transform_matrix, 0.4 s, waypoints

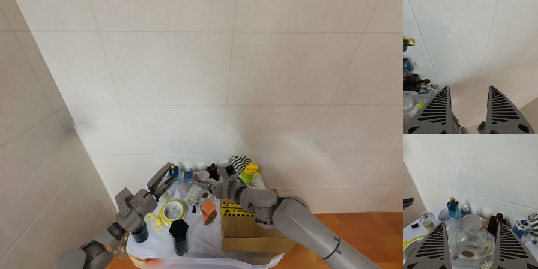R 563 -2 172, 76 44 -48, 50 -86 0, 112. L 513 150 253, 78 -58 23, -24 7 97, 84. Base. Camera 44 26 743, 84 0 -55, 0 -100 0
right matrix: 0.417 0.502 0.758 0.563 0.239 -0.865 0.442 -0.002 0.877 -0.003 -0.481 0.172; gripper: 0.112
left matrix: 0.581 -0.236 0.779 0.513 0.810 0.074 -0.582 0.150 0.079 0.969 0.234 0.253; gripper: 0.084
base: 0.000 0.000 0.000

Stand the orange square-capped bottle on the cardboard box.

right matrix: 0.423 0.503 0.754 0.549 0.238 -0.864 0.443 -0.010 0.874 -0.008 -0.485 0.184; gripper: 0.120
left matrix: 0.581 -0.236 0.779 0.513 0.810 0.073 -0.582 0.150 0.081 0.969 0.234 0.253; gripper: 0.085
